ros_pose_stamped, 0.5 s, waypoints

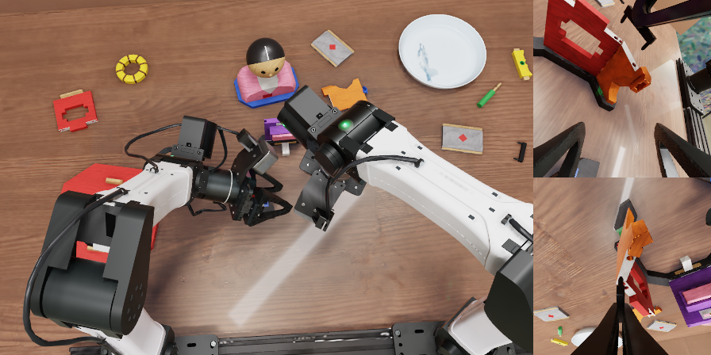R 290 -71 125, 24 -12 -96, 51 86 2, 5. L 260 28 78, -10 -89 -43, -80 -19 57, 60. Camera 30 52 850, 33 0 -94, -6 -100 -2
right_pose: {position: {x: 0.2896, y: -0.0707, z: 0.1245}, orientation: {x: 0.263, y: 0.955, z: -0.024, w: 0.133}}
right_gripper: {position: 0.0049}
left_pose: {position: {x: 0.2596, y: 0.0282, z: 0.0782}, orientation: {x: 0.744, y: -0.406, z: 0.201, w: 0.492}}
left_gripper: {position: 0.0598}

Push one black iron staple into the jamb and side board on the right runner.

right_pose: {position: {x: 0.2882, y: -0.0660, z: 0.1197}, orientation: {x: 0.273, y: 0.952, z: -0.034, w: 0.137}}
right_gripper: {position: 0.0000}
left_gripper: {position: 0.0602}
